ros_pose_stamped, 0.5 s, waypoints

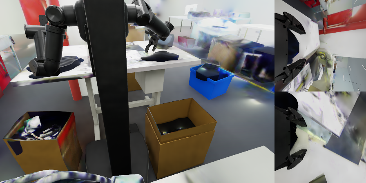R 526 -489 11, 30 17 -94, 49 -87 0, 101. L 474 335 222, 92 -27 -29, -28 -96 1, 105. Camera -929 67 465, 82 -24 -52, -28 -96 0
right_pose: {position: {x: 0.5262, y: -0.4886, z: 0.0114}, orientation: {x: -0.952, y: -0.248, z: -0.172, w: 0.044}}
right_gripper: {position: 0.1006}
left_pose: {position: {x: 0.4737, y: 0.3348, z: 0.2223}, orientation: {x: 0.795, y: -0.110, z: 0.590, w: 0.087}}
left_gripper: {position: 0.1052}

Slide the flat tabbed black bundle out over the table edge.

right_pose: {position: {x: 0.5273, y: -0.4905, z: 0.0046}, orientation: {x: -0.953, y: -0.247, z: -0.171, w: 0.044}}
right_gripper: {position: 0.0998}
